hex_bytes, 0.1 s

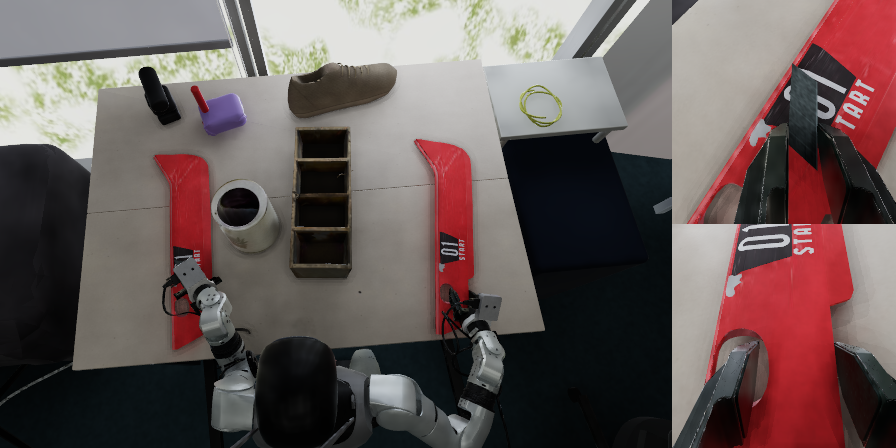R 299 1026 184, -12 53 84, 96 29 -4, 45. L -372 1003 226, -62 56 55, 75 20 63, 17. Camera 1059, -1 94 34, 100 1 0

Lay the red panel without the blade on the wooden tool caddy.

7F38108067EE802802FFF7F97FD809800800800FFF
